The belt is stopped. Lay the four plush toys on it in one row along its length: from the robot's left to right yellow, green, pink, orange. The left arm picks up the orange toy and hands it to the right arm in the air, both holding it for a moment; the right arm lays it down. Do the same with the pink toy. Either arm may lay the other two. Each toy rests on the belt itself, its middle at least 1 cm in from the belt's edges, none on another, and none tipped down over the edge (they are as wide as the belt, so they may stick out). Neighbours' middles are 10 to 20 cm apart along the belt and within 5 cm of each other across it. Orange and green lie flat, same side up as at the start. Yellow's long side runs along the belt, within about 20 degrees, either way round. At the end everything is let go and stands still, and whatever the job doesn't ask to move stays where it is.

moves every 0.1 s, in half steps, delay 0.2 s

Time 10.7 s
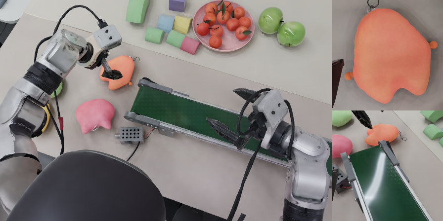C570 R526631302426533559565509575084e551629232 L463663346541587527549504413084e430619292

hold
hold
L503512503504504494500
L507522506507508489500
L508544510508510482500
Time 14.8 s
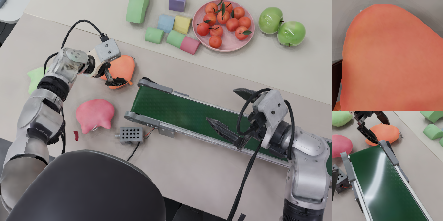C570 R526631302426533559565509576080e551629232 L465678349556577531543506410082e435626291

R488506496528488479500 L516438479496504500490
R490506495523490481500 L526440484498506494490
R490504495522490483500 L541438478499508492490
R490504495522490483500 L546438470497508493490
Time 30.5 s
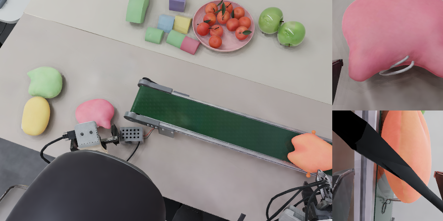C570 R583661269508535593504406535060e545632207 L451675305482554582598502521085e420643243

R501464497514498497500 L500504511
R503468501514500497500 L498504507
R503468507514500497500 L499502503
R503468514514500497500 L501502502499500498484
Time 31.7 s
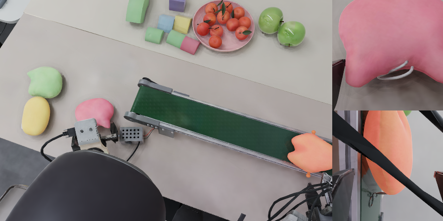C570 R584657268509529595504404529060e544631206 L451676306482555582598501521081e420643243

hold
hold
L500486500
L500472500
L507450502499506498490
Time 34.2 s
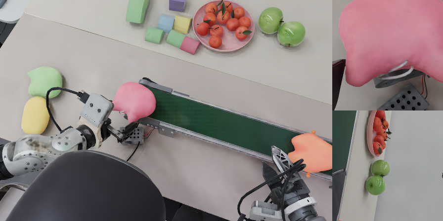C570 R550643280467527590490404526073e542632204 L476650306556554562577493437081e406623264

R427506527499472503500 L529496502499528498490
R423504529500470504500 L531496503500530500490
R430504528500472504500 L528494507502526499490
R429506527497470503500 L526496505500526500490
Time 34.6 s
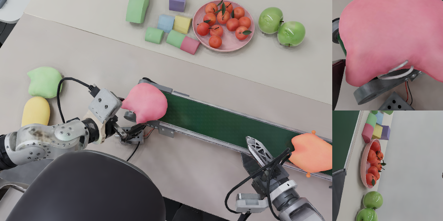C570 R537642286451526583486403522073e544634209 L482649306568553550564491423081e408622268

R429504527499472503500 L526496505500526500490
R433504525499472503500 L526494507502526499490
R454506515497482503500 L515498507502516499490
R464508511497486503500 L512496508502512499490
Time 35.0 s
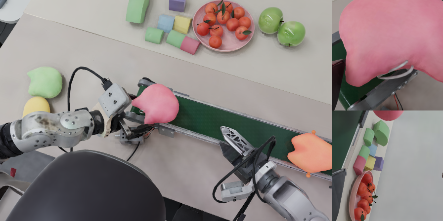C570 R525641290437526574482403519073e545635216 L488648306576553537549490414081e410622272

R466506513497488503500 L512492508502512499490
R465502515499486503500 L514490510502512499490
R471504513499488503500 L510494509502508499490
R474504512500492504500 L508494510502506499490
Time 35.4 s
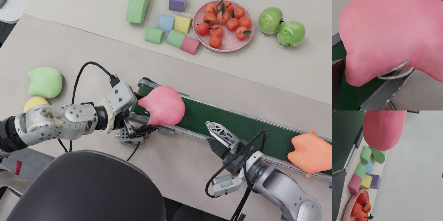C570 R520642293431526568480404518073e546635220 L490648305579553530541489410081e412622275

R478504508499492503500 L506494511504506499490
R479504508498492501500 L509492512503506497490
R481506507498492501500 L509490512503504497490
R482504509498494501500 L509488512504504499490
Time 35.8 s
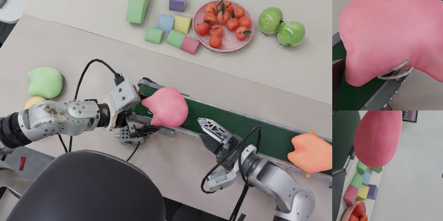C570 R516642294428526564481403517073e546636224 L492648305581553525536488408081e413622276

R484504508 L504490511
R489504504 L502492510
R493502503 L500492511
R493500503 L500490513
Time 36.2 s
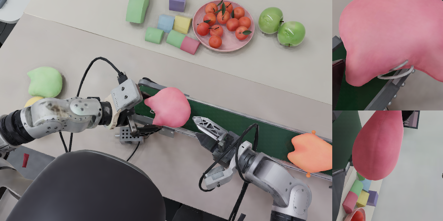C570 R514642295426526562480403517073e546636225 L493648305582553523534488407081e414623277

R493500503 L500490513
R494500502 L502492510
R497500503 L500492506
L500496504
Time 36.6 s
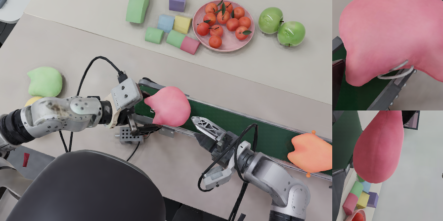C570 R514642295426526562480403517073e546636225 L493648306582553524534489407081e414623278

L499498503
hold
hold
hold
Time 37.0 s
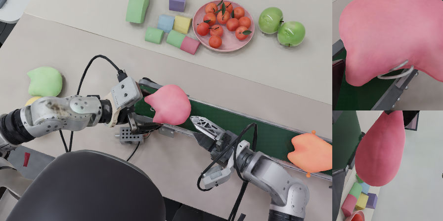C570 R513642295426526562480403517073e545636226 L493647306582552524535489407080e414623278

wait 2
R495506510
R492514520
R485522533500498500492
R481528535500498500492
R480528533499498498495
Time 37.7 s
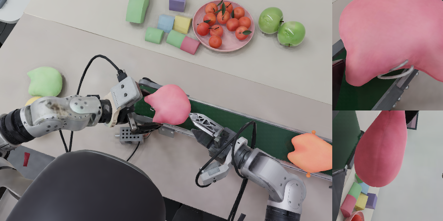C570 R512643299426525562481403516070e544637229 L493647306582552524535489407080e414623278

R487522518
R486514514
R483510511
R481506513
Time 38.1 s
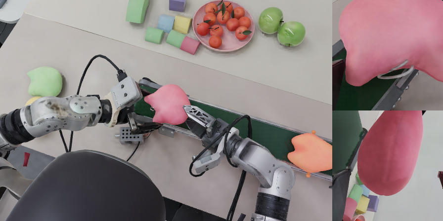C570 R509647303426525562481403517066e542639234 L493647306582552524535489407080e414623278

R485506512
R487504511
R486504509
R487504511
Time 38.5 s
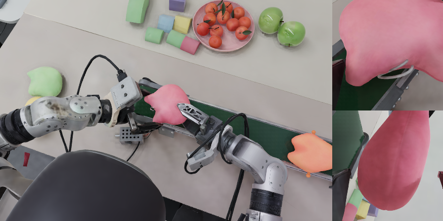C570 R506648305425525561480403516066e540640236 L493647306582552524535489407080e414623278

R488504509
R493502505500500500460
R496500501500500500460
R498502501499500498470
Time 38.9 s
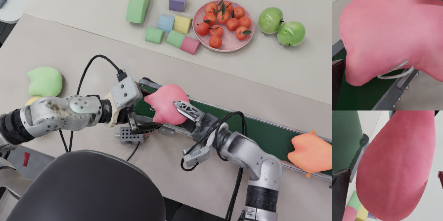C570 R505649307425525561481403516053e539640237 L493647306582552524535489407080e414623278

R498500501500500500472
R498500501500500500472
R498500501500500500472
hold
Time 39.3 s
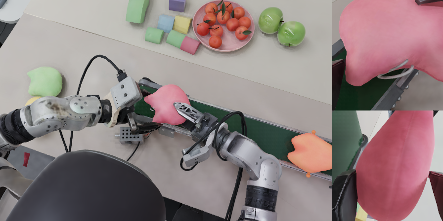C570 R504649307425525562481403516050e539640237 L493647306582552525535489407080e414623278

hold
hold
hold
L500500500499502498514
L500500500499502498505
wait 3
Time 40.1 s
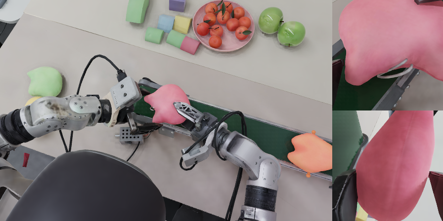C570 R504649307426525562481403517050e539640237 L492647307582552524534489407084e413622277

hold
L490492495
L480484492
L460476489501498502500
L446472488498496501500
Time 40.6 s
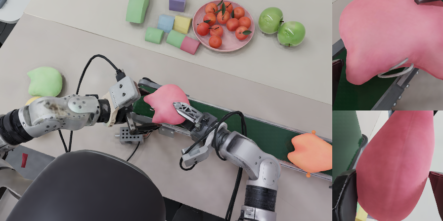C570 R504649307425525561481403516050e539640237 L491646306582552524534490407084e411620275

L436480500497484503500
L436484517496476501500
R515502494499508498490 L435496533495468504500
R529502491499514498490 L431504543496462506500
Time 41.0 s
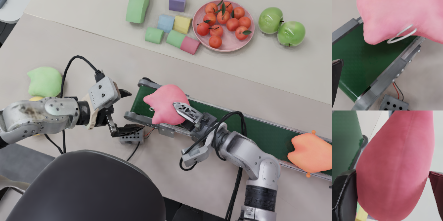C570 R504649307425525561481403516050e539640236 L479645305578555529542487410084e405612269

R526496495500514500490 L450504538498470505500
R541490491501522502490 L448508537496470508500
R560494484501532502490 L437514538495466508500
R553494487503528501490 L445518529493470509500
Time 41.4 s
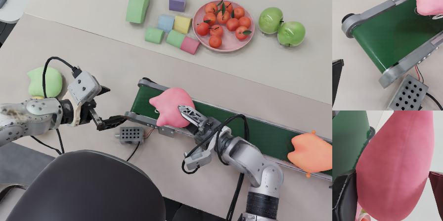C570 R509650305431528567481404520050e539641232 L470645310571558540557486419084e402608264

R556488490504530500490 L444516532493468509500
R565492484503536501490 L433520533491464510500
R555496486501530502490 L441522526490470508500
R557492487502530499490 L440520529491470510500
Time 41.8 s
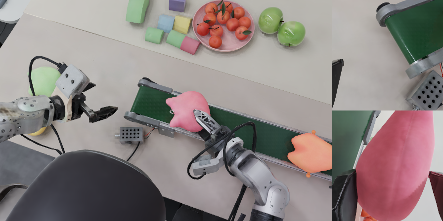C570 R519651302445528579485404524050e538642224 L460648316559563550572486432084e402608262

R564494483502534499490 L433524532489466511500
R554496484501530502490 L441522524491470510500e500510496
R558496485502532499490 L439524525491468510500e501514497
R568500481499536498490 L431526528489466511500
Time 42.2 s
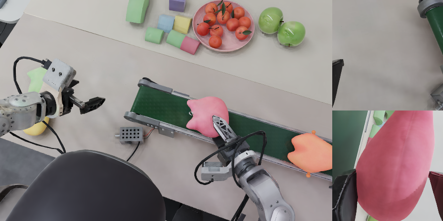C570 R529651299460528587489404526050e535643217 L450651321546568557584487447084e401608261

R555502482499530498490 L442522522488472509500
R558502483499528498490 L437528521486470509500
R563508479499530498490e494494472 L433526525487466511500
R553508482499526498490 L441524520489470511500e505516507
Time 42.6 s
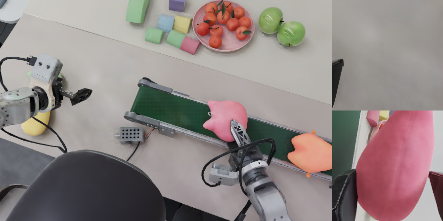C570 R538651296476528593494404528050e533643212 L442654325535571561592488462084e402610261

R548516484499518498490 L437526519488470509500e505522509
R549524484499514498490 L431530521486466509500
R541528483497512499490 L436526517488472513500
R536534482497508499490 L438528512487472511500
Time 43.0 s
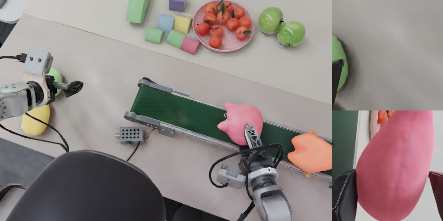C570 R547653294489528595497404528050e533642210 L431656331520575563598490480084e403612263

R530536484 L441526513488472509500e510522515
R530540484 L441522518488470509500e513528519
R521526488 L458520507490482508500
R512514491 L458518503492484512500
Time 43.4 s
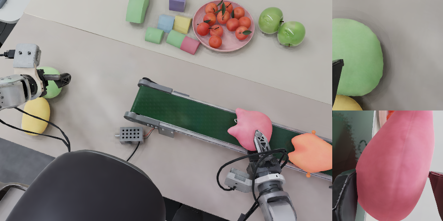C570 R552658292492528596498404528050e534641209 L424660335508578562600491497084e404614266

R506510493 L465516503491486510500
R506510493 L466512506492486507500
R505510492 L469514503492488507500e511518511
R505510492 L472512500494490507500e509522507
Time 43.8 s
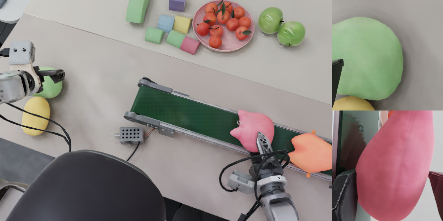C570 R553659292491527596498404527050e534641210 L419661337501580559600495506084e406617268

R505508492 L473508502494490507500
R504508494 L470502505496490508500
R502508495 L476506505496490506500
R500506496 L480510499494492507500
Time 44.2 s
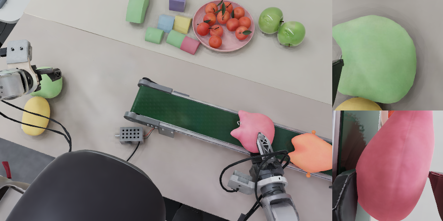C570 R553659292491527596498404527050e535641209 L415662338496581558599496511084e407620270

R501506497 L486506497496496506500
L490506495496498506500
L492504496
R499504498 L494504496
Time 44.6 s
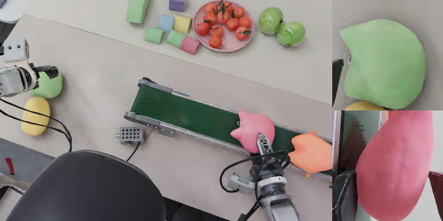C570 R553659291491527596498404527050e535641209 L414663338494582557599498514084e408620271

L494502496
L494502496
L497502497
hold
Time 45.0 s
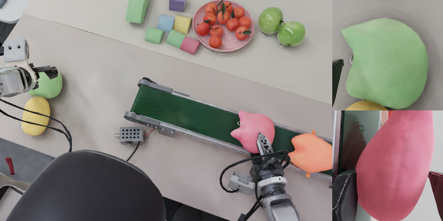C570 R553659291491527596498404527050e535641209 L413664338493583556599499515084e408620271

hold
hold
R500498500498500501516 L495506504500494500500
R498496501498500501516 L492512507500488500500
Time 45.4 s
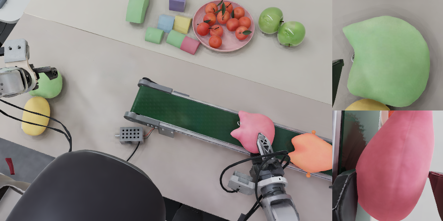C570 R553659291491527596498404527050e535641209 L413664338492583556599500515084e408620271

R499492503498500501513 L488528513502478499500
R499492503 L484544514500474500500
R501494485 L488554509500480500500
R503494467 L491556503499490503500
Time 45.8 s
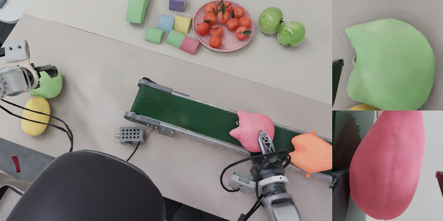C570 R553657292491528596497404528063e535640209 L412668340487583555597499525084e410623272

R503492452 L496550500
R503490452 L500542500
R501490463 L502530499
R502476476511498500500 L503528497
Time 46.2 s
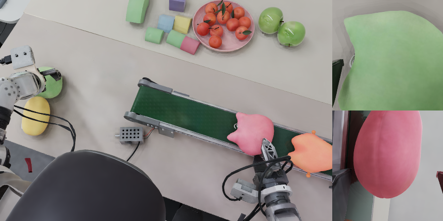C570 R554659284493533594498406533064e534639204 L410676341483582554595500530084e413626273

R503464486515498499500 L505524496
R501466487513498500500 L506524493
R499466492513498500500 L505526492
R499466496515498501500 L507526489
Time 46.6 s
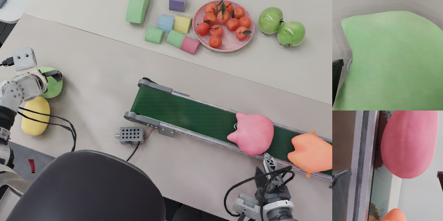C570 R555660278493535593498406535065e533637200 L410678342482581555595500530085e414627274

R499466496513498501500 L507526489
R500468494513498500500 L508528486493502498500
R500468494513498500500 L507528485493502498500
R500470500513498500500 L507526485493502498500
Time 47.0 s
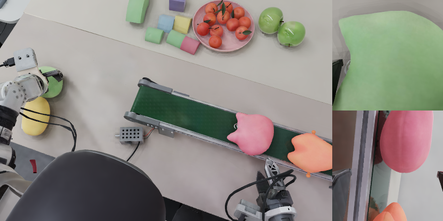C570 R555659275493534594498406534065e533635198 L410679342482581556595500530085e414628274

R500472506513498500500 L507524485493502498500
R499472509513498500500 L507522485493502498482
R499474509513498501500 L507522485493502498482
R499474509513500500500 L507522485493502498484
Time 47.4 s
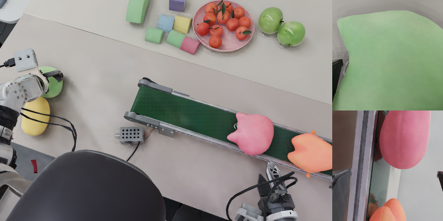C570 R555658274492534594498406534065e532635197 L410679342483581557595499530085e414628274

R499476509511500500500 L507520485493502498484
R500480506509500501500 L507520485493502498484
R500488504507500502500 L507520485493502498490
R501494502 L507520485493502498490
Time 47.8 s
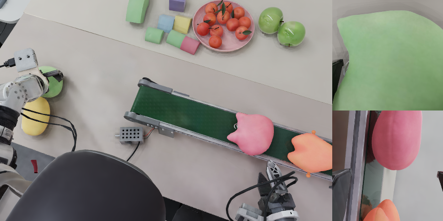C570 R555656275492530595498405530065e532635197 L410679343482580557595499531085e414628274

L507520485493502498490
L507520485493502498490
L507520485493502498490
L507520485493502498490
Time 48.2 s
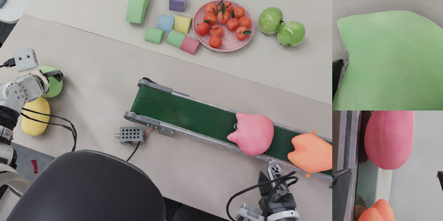C570 R555655275492529596498404528065e532635197 L410679343482580557595499531085e414628274

L507520485493502498490
L507520485493502498490
L505518485493502498490
L505518485493502498490
L507518485493502498490
L505518485493502498490
L505518485493502498490
L507506489493502498490
L507490495493502498490
L515468499493508498490
L521448505497512499490
L540440504503524497490
L554438501509534495490
L565444491509542495490
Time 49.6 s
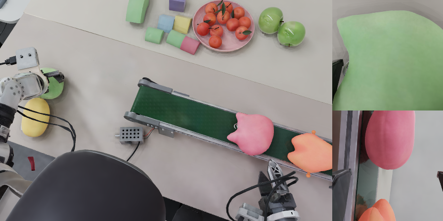C570 R555655275492528596498404528065e532635197 L413675341487584553597501523085e413626274

L572446488510546492490
L573444490510546492490
L573446490510546492490
L572446488510546492490
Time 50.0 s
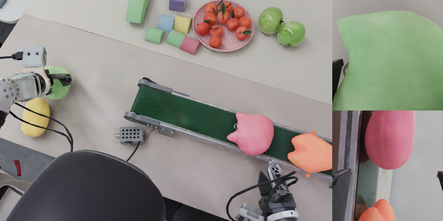C570 R555655275492528596498404528065e532635197 L423668337503583555600498497085e409622271

L572448486510546492490
L569448485509546495490
L569448485509546495490
L569452485509546495490
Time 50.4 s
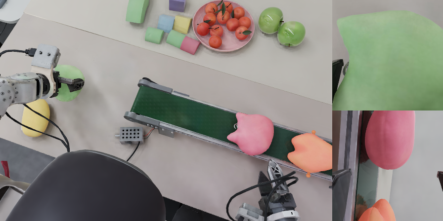C570 R555655275492528596498404528065e532635197 L436662333523581553595494469085e407618271

L572454486511546494490
L575462483509546495490
L577468482509546497490
L578476481509546497490
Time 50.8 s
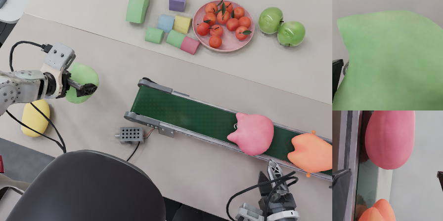C570 R555655275492528596498404528065e532635197 L448656329540579547582492444085e407615272

L580484479507546497490
L553488487506530498490
L553492487506530498490
L563494485505534496490
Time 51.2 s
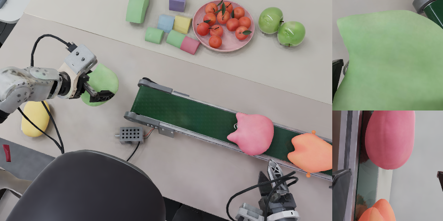C570 R555655275492528596498404528065e532635197 L461653325552577537565492424085e410615276

L556490490507528495490
L555494486506528498490
L565492484507534495490
L556490490507528495490
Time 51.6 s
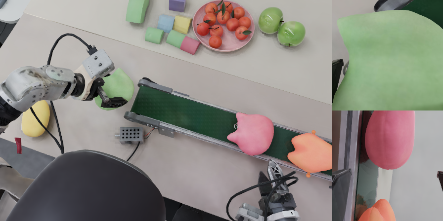C570 R555655275492528596498404528065e532635197 L470654322559576527551491414085e413616280

L553494489507528497490
L565490486507534495490
L555488492507528495490
L555492492507528495490
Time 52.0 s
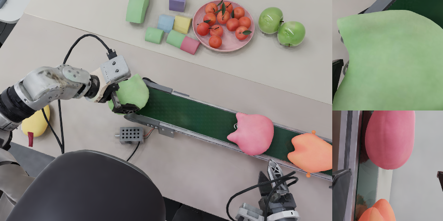C570 R555655275492528596498404528065e532635197 L482654318565574516532492406085e418618284

L563492487507534495490
L557488492507528495490
R481496507500494500460 L554492490507528495490
R463490516502490499460 L565490486507534495490
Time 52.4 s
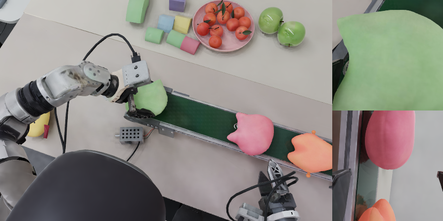C570 R555655275492528596498404528065e532635197 L492654315568573504514493401085e425619289

R465490515503490501460 L557486492508528493490
R451486523503486503474 L545490496507524495490
R436482528505482502487 L549490494507526495490
R421476534507478502500 L561486492508530493490
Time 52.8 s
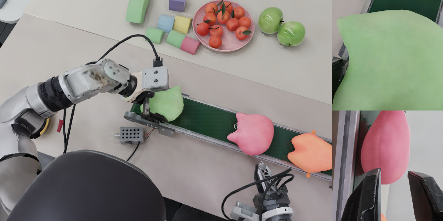C570 R550654277487528595496404528007e531636198 L500655312569573493498493400085e432619293

R419476535505476502500 L560486490508532493490
R418478537506476504500 L560486490508532493490
R422480536506478504500 L559486491508530493490
R427484544504482505500 L560496490506528493490
